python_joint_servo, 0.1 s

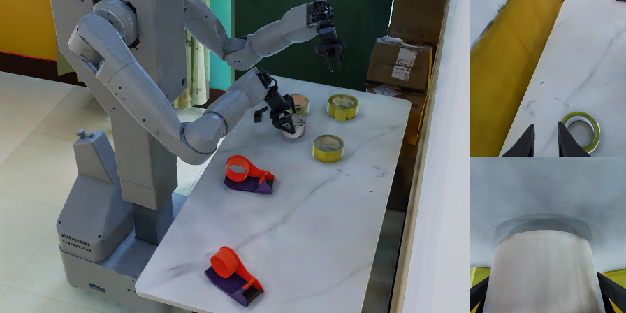R joints -57 -12 91 99 71 12 76, 487 204 44, 56 17 -81, -26 96 2, 84. L joints 24 28 -2 -109 -14 38 79, 621 195 303, 48 -69 -54, -87 -39 -28, 20. Torso joints -372. Base. Head 0 54. Camera 1114 -1631 1408, -33 71 -62, 91 42 0
right.servo_j([-0.990, -0.218, 1.588, 1.724, 1.245, 0.212, 1.330])
right.gripper.move(0.084)
left.servo_j([0.413, 0.490, -0.029, -1.898, -0.250, 0.663, 1.380])
left.gripper.move(0.020)
torso.move(-0.372)
base.move(0.000, 0.000, 0.000)
head.move(0.000, 0.949)

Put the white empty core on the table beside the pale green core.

right.servo_j([-0.978, -0.218, 1.596, 1.721, 1.247, 0.213, 1.330])
right.gripper.move(0.073)
left.servo_j([0.413, 0.490, -0.031, -1.898, -0.250, 0.664, 1.378])
left.gripper.move(0.022)
